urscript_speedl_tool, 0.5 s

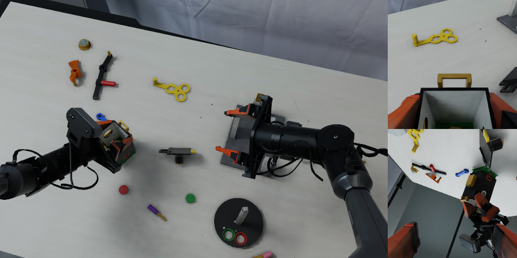R 71 701 321, -77 51 38, -23 33 -92, 70. L -181 801 363, 61 50 62, 72 0 -70, 58. Camera 895, 0 91 42, 100 0 0

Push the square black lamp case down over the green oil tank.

speedl(in_tool([0.000, 0.000, 0.000, 0.00, 0.00, 0.00]), a=5) # right
rq_move(80) # right
speedl(in_tool([-0.022, -0.001, 0.009, 0.01, -0.03, -0.01]), a=5) # left
rq_move(211) # left
